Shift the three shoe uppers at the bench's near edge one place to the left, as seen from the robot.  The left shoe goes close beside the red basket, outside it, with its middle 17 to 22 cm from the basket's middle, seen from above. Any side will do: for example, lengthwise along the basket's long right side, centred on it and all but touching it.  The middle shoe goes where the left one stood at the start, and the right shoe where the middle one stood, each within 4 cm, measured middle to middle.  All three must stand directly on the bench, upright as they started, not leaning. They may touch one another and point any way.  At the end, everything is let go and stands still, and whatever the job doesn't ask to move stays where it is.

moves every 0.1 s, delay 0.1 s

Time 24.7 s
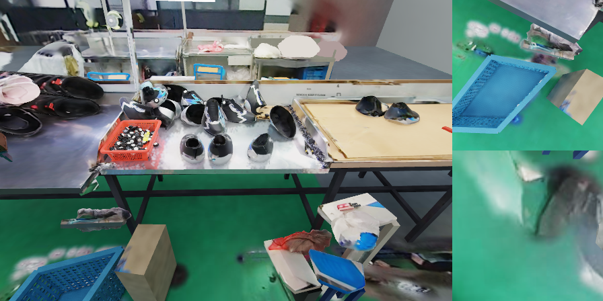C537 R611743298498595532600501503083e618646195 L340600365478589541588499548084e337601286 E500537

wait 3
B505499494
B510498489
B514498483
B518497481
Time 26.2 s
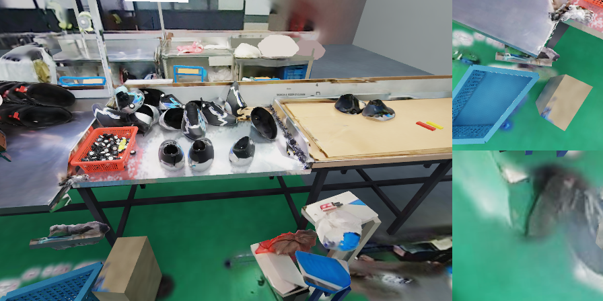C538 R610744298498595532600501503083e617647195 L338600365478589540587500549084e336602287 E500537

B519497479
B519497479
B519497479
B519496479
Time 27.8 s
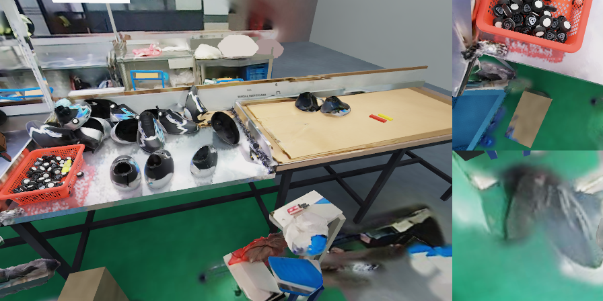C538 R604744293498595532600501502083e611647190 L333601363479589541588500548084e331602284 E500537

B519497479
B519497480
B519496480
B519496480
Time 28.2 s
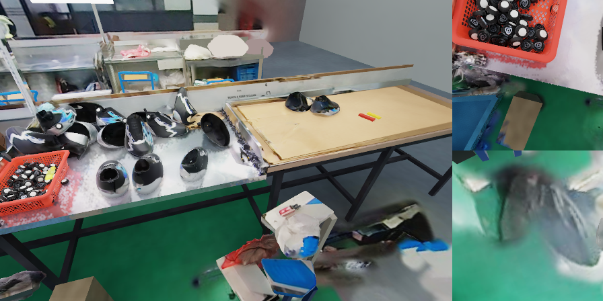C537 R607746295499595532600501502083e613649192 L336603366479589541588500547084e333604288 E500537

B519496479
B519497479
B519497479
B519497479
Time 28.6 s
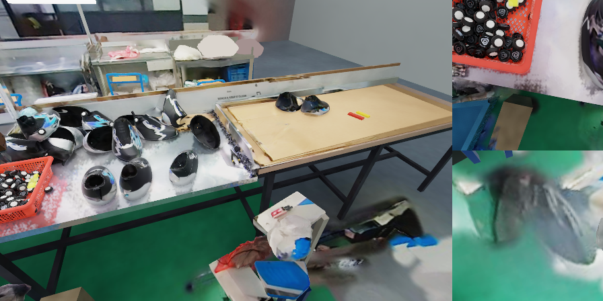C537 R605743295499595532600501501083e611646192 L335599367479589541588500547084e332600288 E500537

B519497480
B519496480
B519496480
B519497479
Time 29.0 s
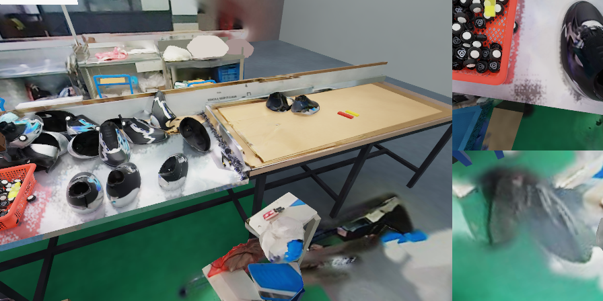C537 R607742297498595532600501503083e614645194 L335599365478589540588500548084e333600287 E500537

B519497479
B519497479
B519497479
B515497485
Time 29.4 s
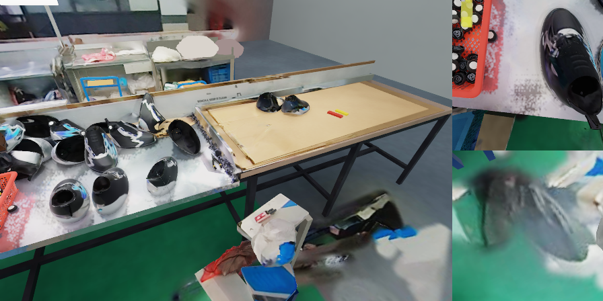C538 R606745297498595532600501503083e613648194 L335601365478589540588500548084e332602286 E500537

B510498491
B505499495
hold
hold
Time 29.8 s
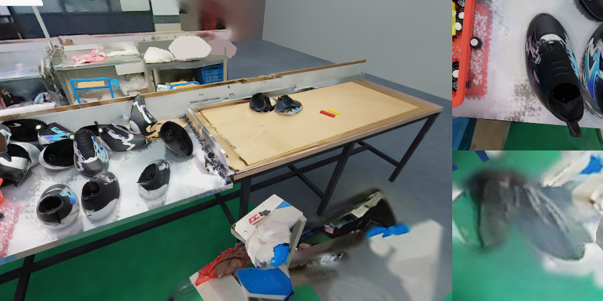C537 R608743299498595532600501504083e616646196 L336600364478589540587499549084e335601285 E501537

hold
E678546
E678546
E637519
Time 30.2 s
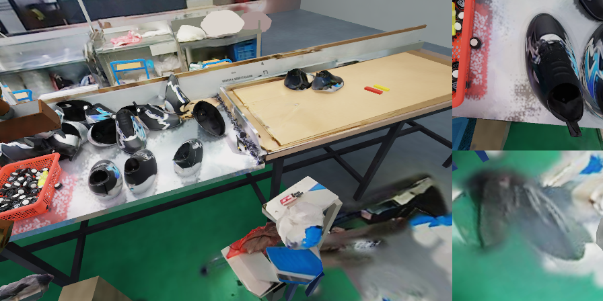C542 R613737287502595532600501492083e610640184 L351593384483589543592499538084e340595306 E512542

E567501
E516500
hold
hold
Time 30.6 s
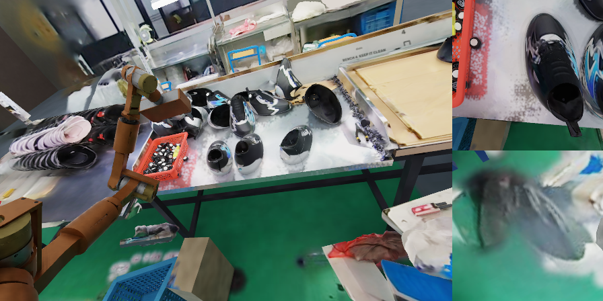C538 R620741233515595528587501451083e573644141 L422598430502589546600499496084e380600363 E536546

L508511499499501498500e502508495
L528538496497501490500e507528484
L547568488494501482500e511550467
L550585479492499479500e511560454
L540580475491497481500e507554451
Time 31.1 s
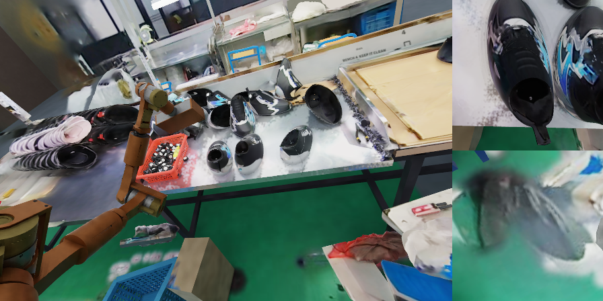C538 R620741233515595528587501451083e573644141 L436616428519589541598481496084e383611356 E536546

L523556480493497488500e503535464
L509524490497498495500e501515484
L501505498
hold
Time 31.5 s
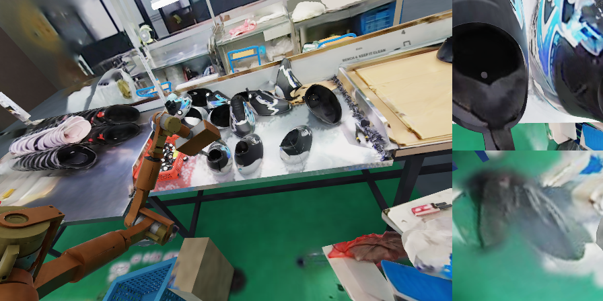C538 R620741233515595528587501451083e573644141 L444635421531588535594466501084e384625343 E536546

hold
hold
L501505500500501500460
L503512500500501500460
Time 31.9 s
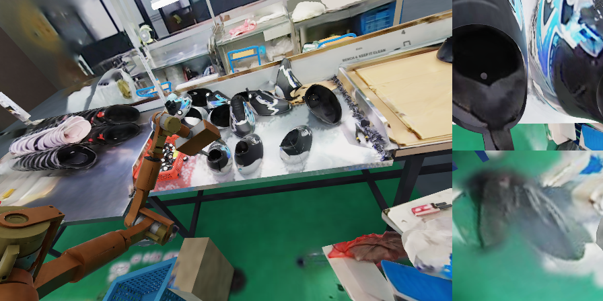C538 R620741233515595528587501451083e573644141 L445635421531588535594466501074e384625343 E536546

L503514500500501500465
L503514500500501500481
L503514500500501500493
L502511500
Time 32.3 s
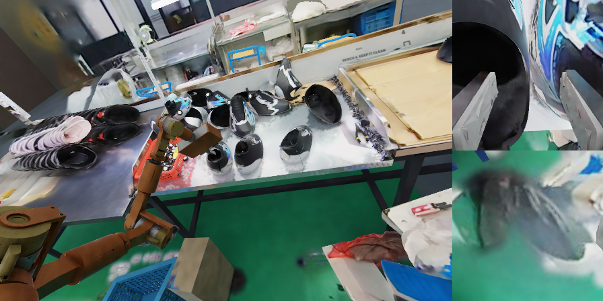C538 R620741233515595528587501451083e573644141 L446640422532588535594466500032e384627341 E536546

L503511499
L504512500
L504512500
L504511500
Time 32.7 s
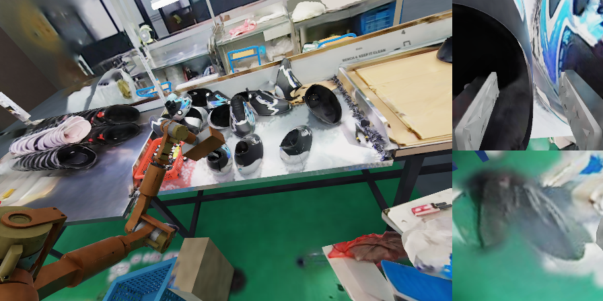C538 R620741233515595528587501451083e573644141 L447644422532588535594466500031e384628339 E536546

L504510499
L503509499
L501504500500500500469
L500501500500500500469
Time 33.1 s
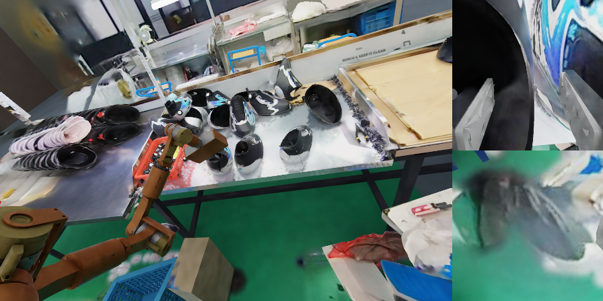C538 R620741233515595528587501451083e573644141 L448648422532588535594466500021e385629338 E536546

L500500500500500500488
hold
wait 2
L500494500
L500488500
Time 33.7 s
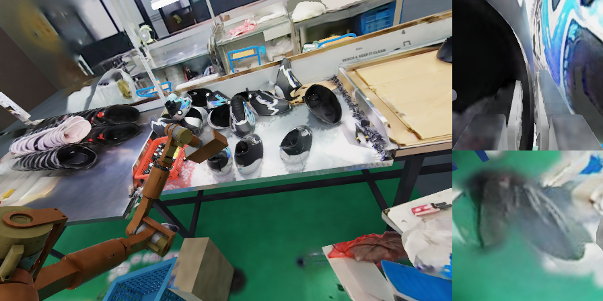C538 R620741233515595528587501451083e573644141 L448648422532588535594466500005e385629338 E536546

L500486500
L500485501
L500485501
L500487500
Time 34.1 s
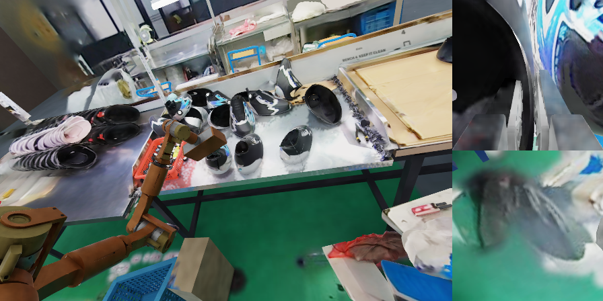C538 R620741233515595528587501451083e573644141 L448644422532588535594466500005e385628340 E536546

L500493500
L500498500
hold
hold
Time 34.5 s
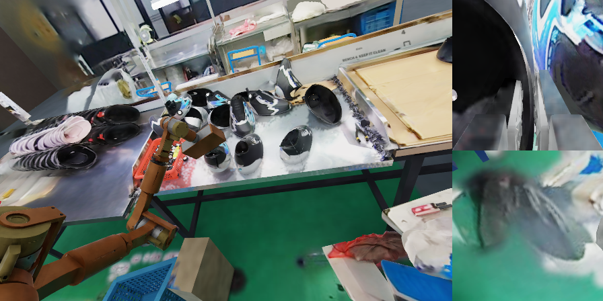C538 R620741233515595528587501451083e573644141 L448641422532588535594466500004e386627341 E536546

L497500504500501501496e500498503
L488500512500503502496e498495506
L476500521499506502496e496492510
L466500528499508502496e494489512
L462499531500509501496e492487514
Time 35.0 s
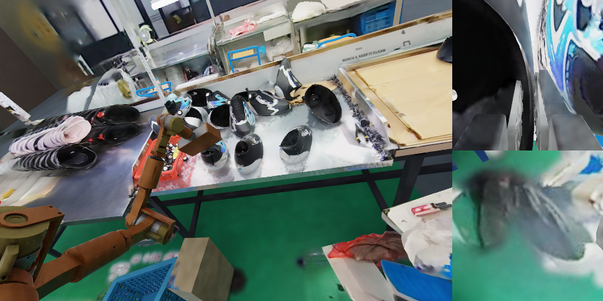C538 R620741233515595528587501451083e573644141 L442642427532589532595469493004e385625344 E536546

L461499530500510500496e491486514
L462498526500511499496e492485514
L468497521500510497496e493487512
L476497515500507497496e494489509
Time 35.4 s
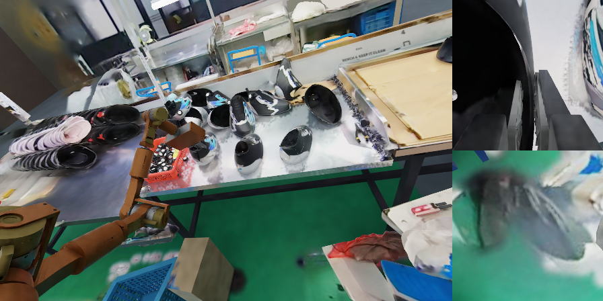C538 R620741233515595528587501451083e573644141 L426642439536589526592469478004e382619349 E536546

L486498509500504498496e497493506
L494499504e499497502
hold
hold
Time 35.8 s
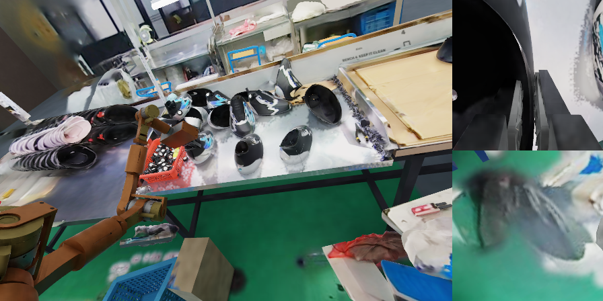C538 R620741233515595528587501451083e573644141 L421641442540589524590467473004e380617351 E536546

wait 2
L500506500
L499512500
L498514500
L498515500
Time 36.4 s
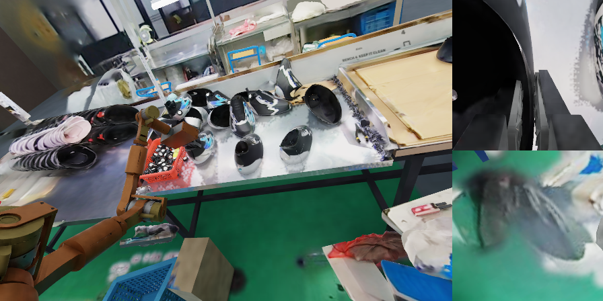C538 R620741233515595528587501451083e573644141 L420643443540588525590466473004e380617351 E536546

L498514500
L498512499
L499506499500500500526
L500501500500500500526
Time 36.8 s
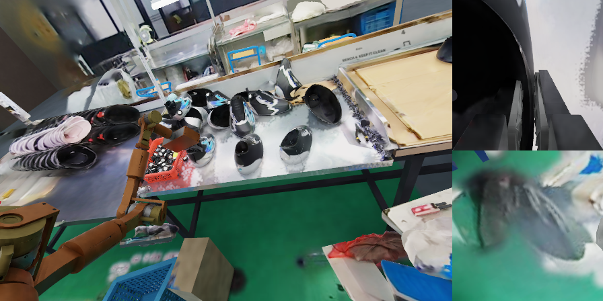C538 R620741233515595528587501451083e573644141 L420648443540588525590466473011e380619349 E536546

L500501500500500500513
hold
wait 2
L498494501
L496488501
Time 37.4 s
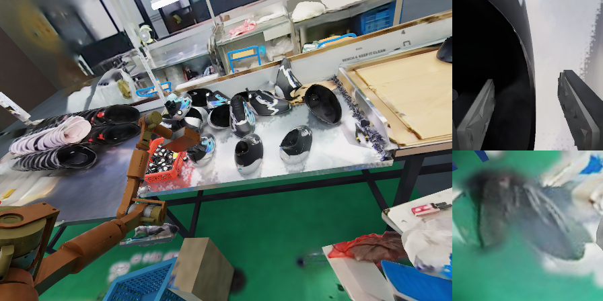C538 R620741233515595528587501451083e573644141 L420648443540588524590466473030e379619349 E536546

L496487501
L495486502
L495486502
L496487502
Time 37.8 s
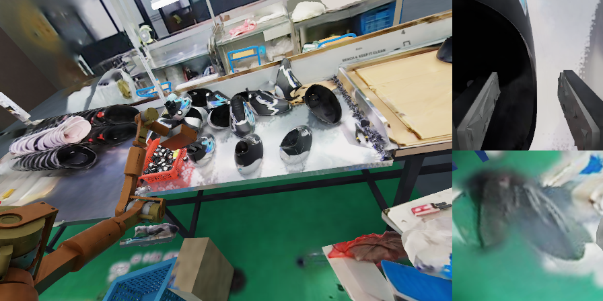C538 R620741233515595528587501451083e573644141 L418644443540588524590467473030e379617351 E536546

L496487501
L495486501
L497492501
L499498501
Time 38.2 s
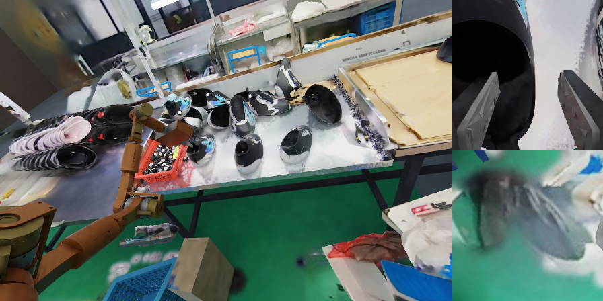C538 R620741233515595528587501451083e573644141 L416638444540588524590467473030e378615353 E536546

hold
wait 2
L514500496500500501500e507502500
L549499486499502503500e523505501
L589497471499504505500e542508502
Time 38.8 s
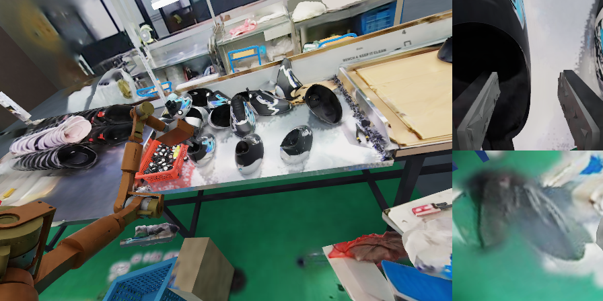C538 R620741233515595528587501451083e573644141 L420638442539589524591468473030e381615353 E536546

L616492457501506506500e555509501
L620486448503507504500e559507499
L603483449503506502500e553504498
L565487464503504501500e535501498
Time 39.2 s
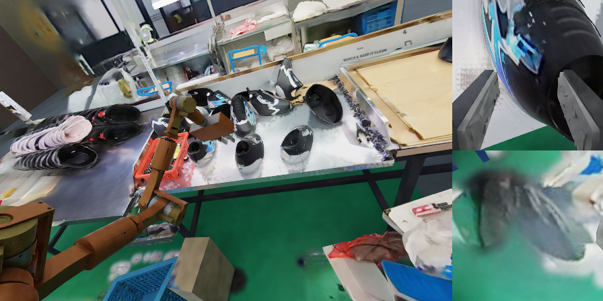C538 R620741233515595528587501451083e573644141 L466634424535591523590474466030e400618353 E536546

L526494485e515500499
L505498498
hold
hold
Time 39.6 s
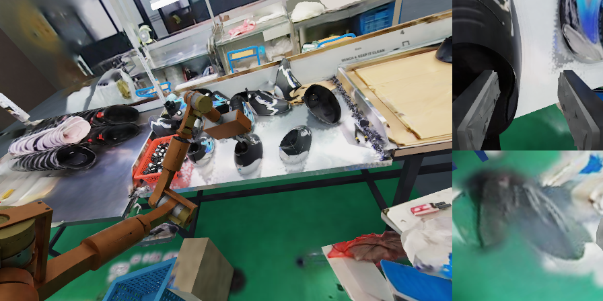C538 R620741233515595528587501451083e573644141 L477631418535591524590475463030e407618352 E536546

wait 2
L499506499
L498512499
L498514498
L499514499
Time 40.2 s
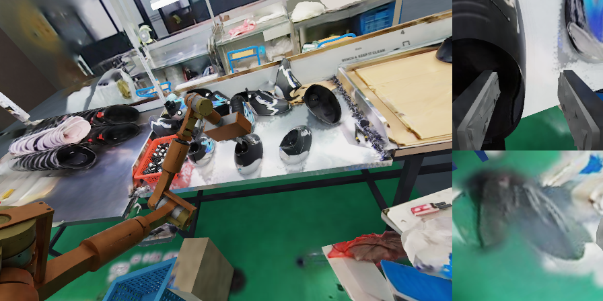C538 R620741233515595528587501451083e573644141 L476633418535591524590475463030e406620351 E536546

L499515499
L499514498
L500514498
L502514498
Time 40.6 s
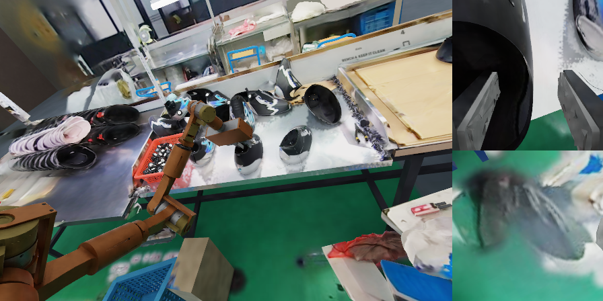C538 R620741233515595528587501451083e573644141 L476639417535591524590475463030e405622348 E536546

L502514499
L502514499
L502513498
L501507499499501500470
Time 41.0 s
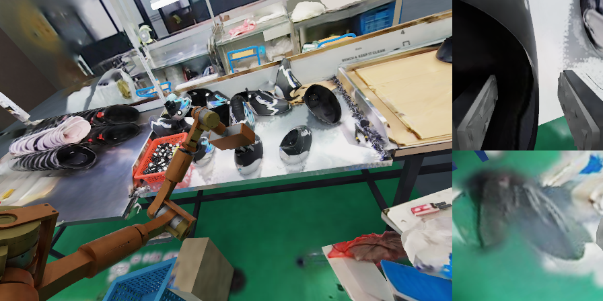C538 R620741233515595528587501451083e573644141 L477645417535590524590475464030e404624346 E536546

L500502500500501500470
L500500500500500500489
L499500500500499500495
L499500500500500500495
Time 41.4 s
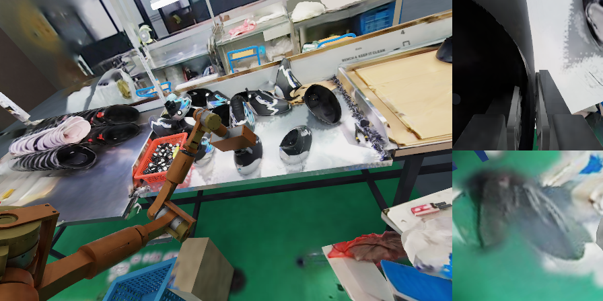C538 R620741233515595528587501451083e573644141 L478646416535591524589475463005e404625346 E536546

L500500500500500500495
L499496496
L498491492
L497489490
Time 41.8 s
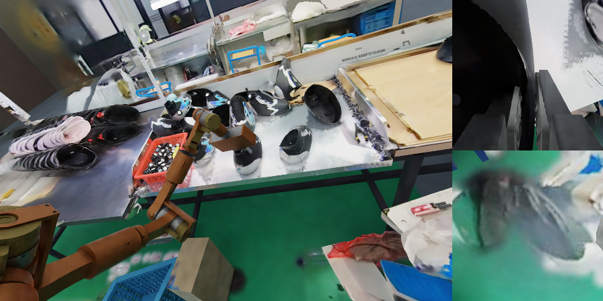C538 R620741233515595528587501451083e573644141 L477645415535591524590475463005e404625346 E536546

L497490490
L497490491
L497490491
L497489491
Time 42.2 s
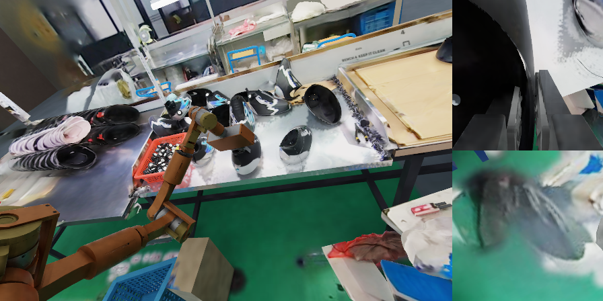C538 R620741233515595528587501451083e573644141 L476641411535591524590475463005e404625345 E536546

L498490492
L499495495
hold
hold
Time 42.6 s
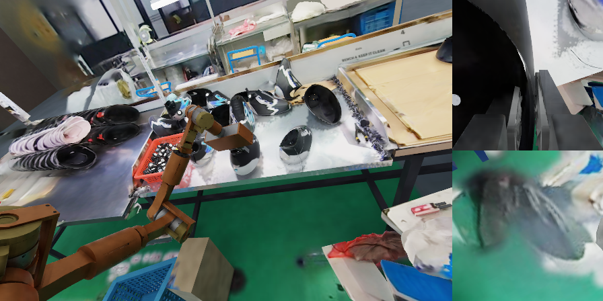C538 R620741233515595528587501451083e573644141 L476638409535591524590475463005e403625345 E536546

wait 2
L481502507499501501496e487499501
L442504519499503501496e459497502
L413501528500505500496e438494501
L425497522501504500496e447493500
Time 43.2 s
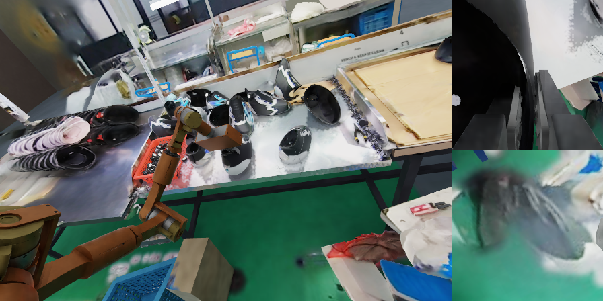C538 R620741233515595528587501451083e573644141 L461639413536591521588475459005e395624346 E536546

L465497509e475496499
L492500501
L501500500
hold
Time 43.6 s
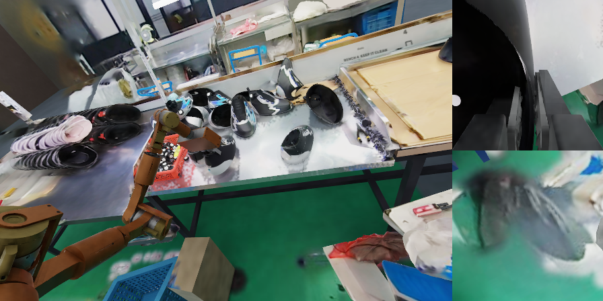C538 R620741233515595528587501451083e573644141 L446638418535591521587476458005e383622346 E536546

hold
L499506500
L499512500
L499514500
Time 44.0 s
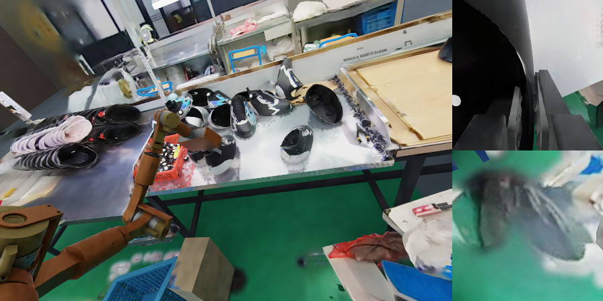C538 R620741233515595528587501451083e573644141 L447639418536591522587476457005e383623346 E536546

L499515500
L499515500
L499512500
L499506500500500500518
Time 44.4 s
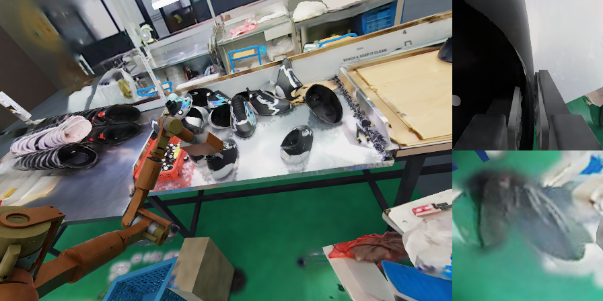C538 R620741233515595528587501451083e573644141 L446645418536591522587476457005e382625343 E536546

L500501500500500500518
L501500500500500500507
hold
hold
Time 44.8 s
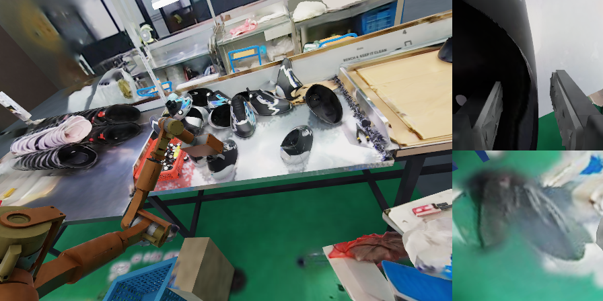C538 R620741233515595528587501451083e573644141 L446646418536591522587476457022e382625343 E536546

hold
L499494500
L498489501
L497486502
L497485502
L498485502
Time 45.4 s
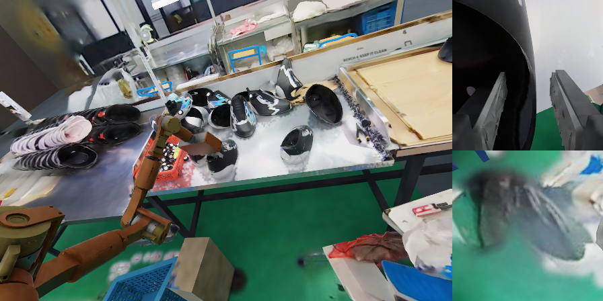C538 R620741233515595528587501451083e573644141 L445643418536591521587476457022e382624344 E536546

L498486502
L498486502
L497486502
L499491501
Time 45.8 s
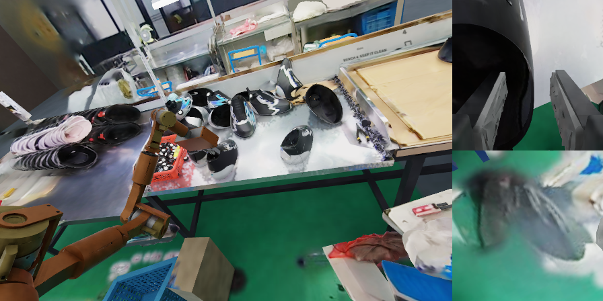C538 R620741233515595528587501451083e573644141 L444637418536591521587476457022e382622346 E536546

L500497500
hold
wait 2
L513502501499501499500e507499503
L545506500497504498500e525496509
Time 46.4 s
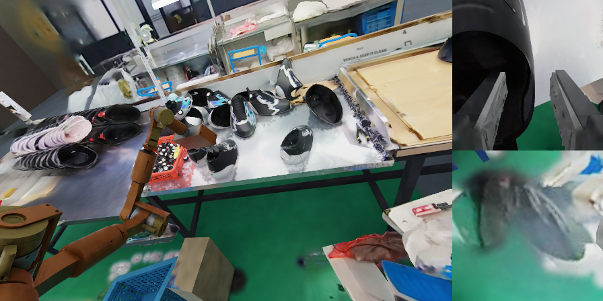C538 R620741233515595528587501451083e573644141 L444635419536591521587476457022e384620348 E536546

L585508498496509496500e546491517
L615506495497512496500e563484521
L627500491498512497500e573476522
L624491488499511498500e575468520
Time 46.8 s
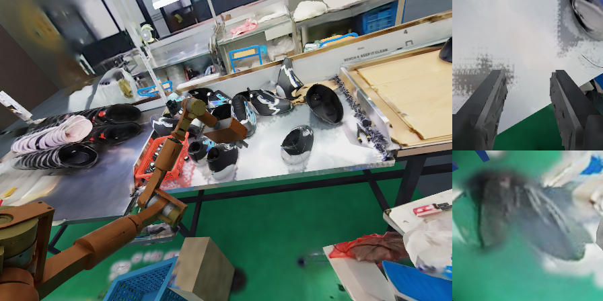C538 R620741233515595528587501451083e573644141 L481638417541590512580470448022e402615354 E536546

L608485488501509499500e567465516
L582483491503506499500e553468510
L548487495502504499500e532479505
L519494498e513491502
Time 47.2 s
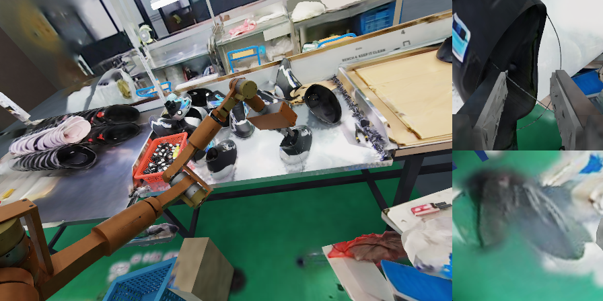C538 R620741233515595528587501451083e573644141 L521633412545589508572469438022e426604360 E536546

L503499500
hold
hold
hold
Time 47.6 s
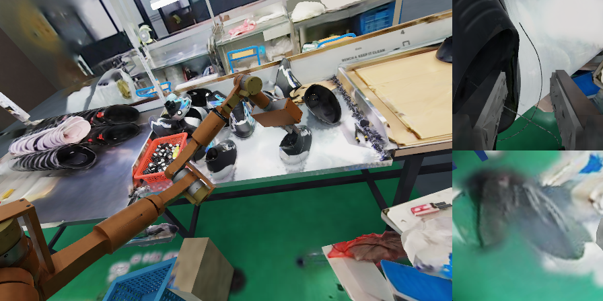C538 R620741233515595528587501451083e573644141 L524632412545589508572469438022e429602360 E536546

hold
L499506499
L498512498
L497514497
L497514497
L498514497
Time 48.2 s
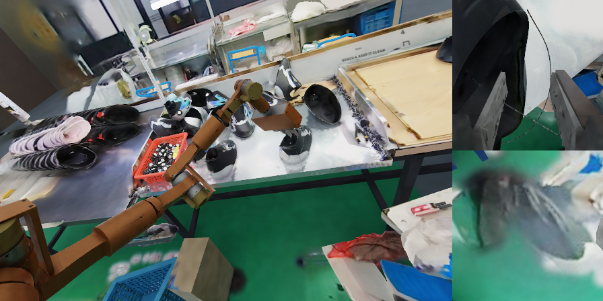C538 R620741233515595528587501451083e573644141 L523637412545589508572469438022e428604359 E536546

L498513497
L501512497
L503512497
L503512496
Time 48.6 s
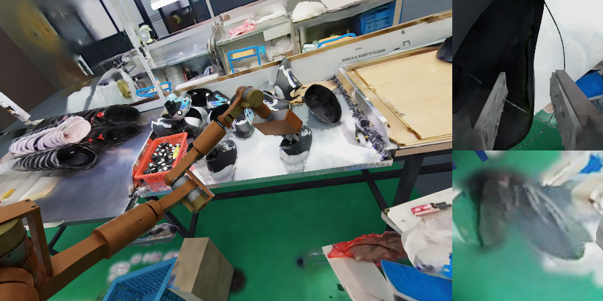C538 R620741233515595528587501451083e573644141 L523641411545589508572469438022e427606358 E536546

L503512496
L502511497
L502509497
L501505498500500501478
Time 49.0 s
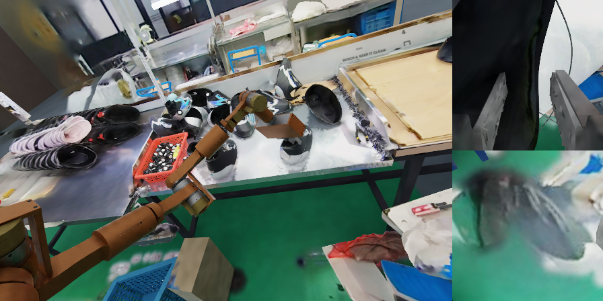C538 R620741233515595528587501451083e573644141 L524645410545589509572469438022e427608357 E536546

L500503498500500501478
L500500500500499500494
L500501500500500500495
L500500500500500500495
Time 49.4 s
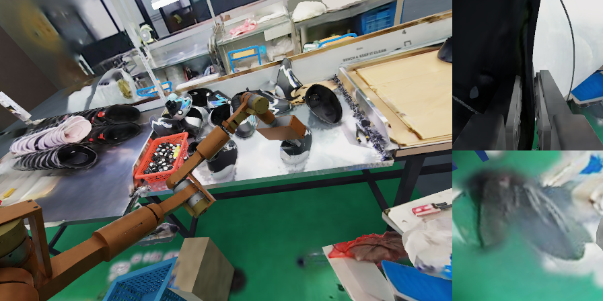C538 R620741233515595528587501451083e573644141 L524646409545589508572470438006e427608356 E536546

L499494500
L499488501
L498486501
L499485501
